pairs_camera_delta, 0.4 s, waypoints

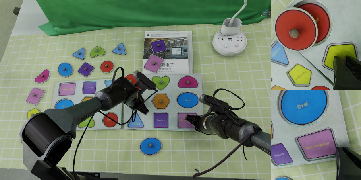R 236 130 811, -2 18 98, 93 37 -5, 5. L 1 47 859, 14 21 97, 71 66 -25, 14. Camera 837, -12 -41 -90

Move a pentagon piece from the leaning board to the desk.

R: position x=+2 y=+4 z=+3 rotation rx=-0.5 ry=+0.4 rz=+0.0 grip=-1 | L: position x=-2 y=+0 z=-4 rotation rx=-0.3 ry=-0.5 rz=+0.2 grip=-11
